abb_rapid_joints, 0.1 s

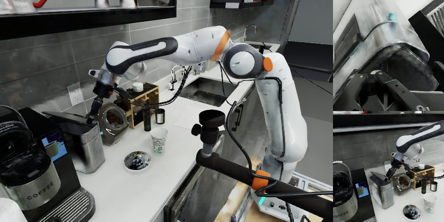R joints 7 26 19 -85 27 127 -43, 673 375 412, 9 58 -81, -79 54 30, 68. Camera -2 724 851, 53 -69 -50, -79 -61 0
MoveAbsJ [6.7,25.6,18.6,-84.7,27.2,127.1,-42.7], vmax, fine, tool0;
g_MoveTo 68.5;

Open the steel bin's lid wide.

MoveAbsJ [1.6,25.0,21.8,-87.9,37.9,130.6,-50.0], vmax, fine, tool0;
g_MoveTo 68.2;
